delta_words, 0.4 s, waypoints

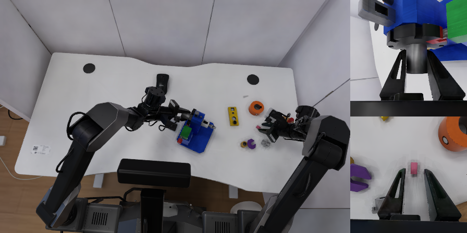R 388 920 324, -45 81 38, 64 0 77, 26. L 56 854 351, 86 49 14, -30 72 -63, 26. Camera 947, 1 93 38, 100 -1 0

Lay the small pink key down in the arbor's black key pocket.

R left 6 down 11 away 2 tipnear 1 ccw 1 close 1 L right 0 tipaway 0 close 12
